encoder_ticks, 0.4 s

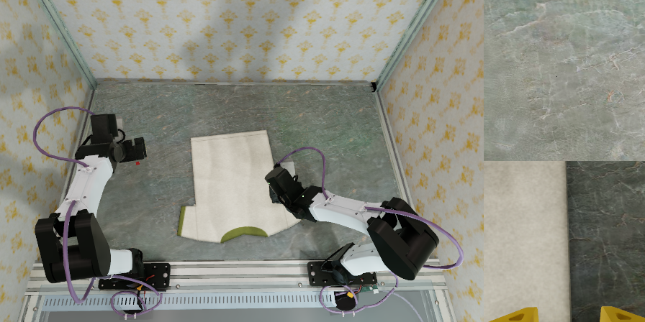R joints 43 81 34 -11 24 30, 269 -139 56, 62 5 -78, 11 -99 3, 31. L joints 10 80 56 -32 -4 -3, 353 359 146, 55 14 -82, 21 -98 -3, 93. Camera -135 22 987, 47 -3 -88, -2 -100 3
2534,2974,2432,1928,2317,2390,31,2164,2961,2686,1688,1997,2012,93

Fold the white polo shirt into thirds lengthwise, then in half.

2520,3022,2414,2013,2291,2367,30,2164,2961,2686,1688,1997,2012,93
